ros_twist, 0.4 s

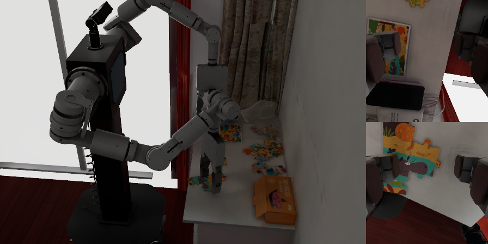R 521 -211 33, -1 -1 -100, 45 -89 0, 101. L 500 182 121, 2 -20 -98, -99 -13 1, 102. Camera 539 -1560 1284, -9 82 -56, 99 10 0

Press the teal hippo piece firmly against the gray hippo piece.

right_twist: {linear: {x: -0.006, y: 0.072, z: 0.014}, angular: {x: 0.01, y: 0.01, z: 1.62}}
right_gripper: {position: 0.101}
left_twist: {linear: {x: 0.000, y: 0.000, z: 0.000}, angular: {x: 0.00, y: 0.00, z: 0.00}}
left_gripper: {position: 0.101}
